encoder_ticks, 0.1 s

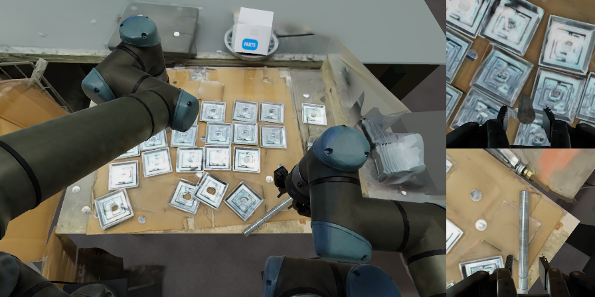R joints 79 -130 147 -107 -90 -130, 224 -212 116, 0 0 -100, -87 -50 0, 34. L joints 56 -74 108 -124 -90 -54, 526 114 97, 1 0 -100, -35 94 0, 46. Camera 74 1 752, 44 -8 -89, -10 -99 4
2946,568,3715,830,1024,565,34,2689,1201,3272,636,1023,1438,46

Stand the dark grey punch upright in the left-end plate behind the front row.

2946,568,3715,830,1024,565,34,2690,1220,3288,603,1023,1438,46
